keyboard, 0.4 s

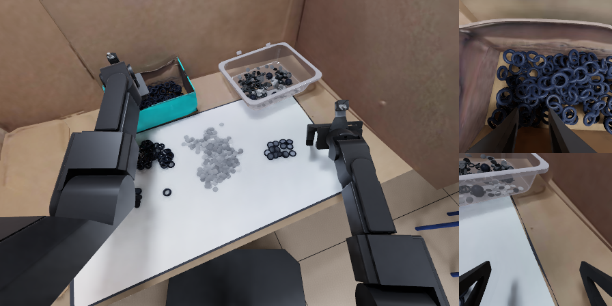R 302 513 388, 10 53 84, 99 -14 -3, 99. L -313 491 487, -22 87 43, 88 -1 47, 33. Base. Camera 590, 0 87 50, 100 0 0

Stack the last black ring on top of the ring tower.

L> d17 r52 s40 i3 q4 j3
